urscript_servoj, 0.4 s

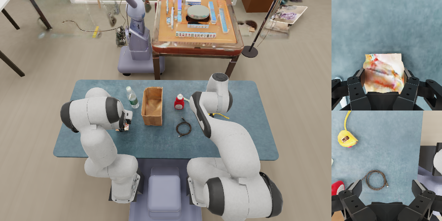R joints 0 -40 0 -154 -1 112 44, 321 -249 300, -5 -1 -100, -100 -2 5, 85. L joints 1 10 9 -161 4 170 49, 359 318 22, -1 4 -100, -100 -3 1, 59. Camera -185 -37 1224, 50 3 -87, 4 -100 -1
servoj([0.0086, -0.6912, -0.0040, -2.6856, -0.0091, 1.9481, 0.7724]) # right
rq_move(0) # right
servoj([0.0180, 0.1745, 0.1599, -2.8065, 0.0732, 2.9730, 0.8607]) # left
rq_move(77) # left

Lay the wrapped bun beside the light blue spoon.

servoj([0.0589, 0.1815, 0.1214, -2.8052, 0.0202, 2.9882, 0.9149]) # left
rq_move(0) # left
